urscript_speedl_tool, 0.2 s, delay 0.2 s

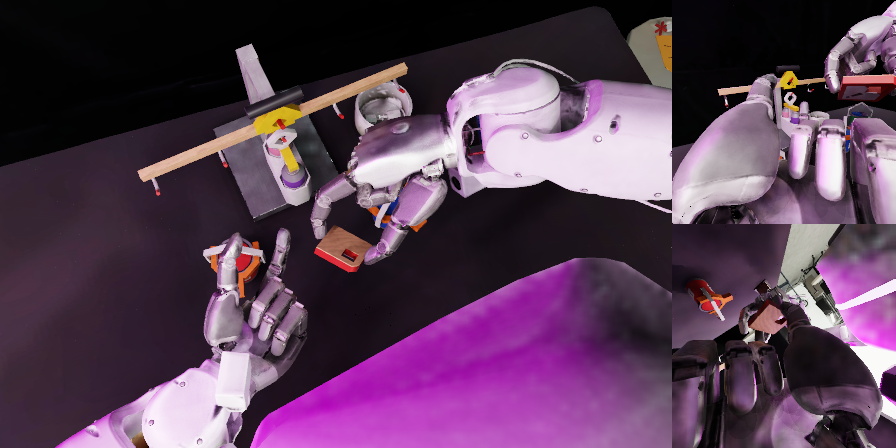R 17 587 184, -36 70 -62, 87 2 -49, 47, tips -46 -69 196, -44 -132 201, -24 -81 96, -2 -80 90, 17 -88 80. L -83 587 183, 16 -56 82, 70 65 31, 54, tips -48 66 189, -47 135 195, -24 86 93, -4 87 86, 15 92 76. Camera 795, 0 94 33, 100 0 0

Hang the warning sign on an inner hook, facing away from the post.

speedl(in_tool([0.003, -0.001, -0.001, 0.00, -0.01, 0.01]), a=5) # right
rq_move(151) # right
set_thumb([0.000, 0.000, 0.000]) # right
set_index([0.000, 0.000, 0.000]) # right
set_middle([0.000, 0.000, 0.000]) # right
set_ring([0.000, 0.000, 0.000]) # right
set_little([0.000, 0.000, 0.000]) # right
speedl(in_tool([0.105, 0.045, 0.011, 0.22, 0.87, 0.76]), a=5) # left
rq_move(71) # left
set_thumb([-0.005, -0.012, 0.000]) # left
set_index([-0.007, 0.017, 0.000]) # left
set_middle([0.000, 0.000, 0.000]) # left
set_ring([0.000, 0.000, 0.000]) # left
set_little([0.000, 0.000, 0.000]) # left
